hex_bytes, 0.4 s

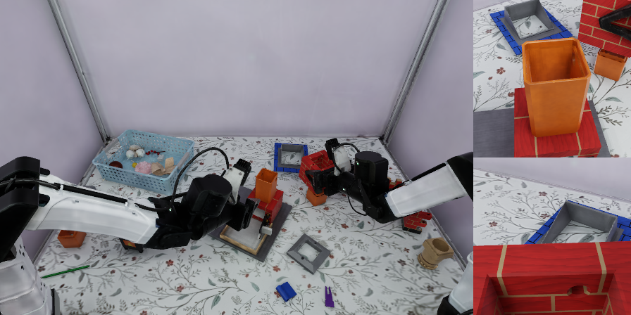R 246 560 611, -40 33 85, 90 0 43, 82. L 18 515 463, 56 39 73, 80 0 -60, 63. Camera 678, 0 64 77, 100 1 0

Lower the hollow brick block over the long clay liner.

AC96A26D69548F879643380080080080080080051A
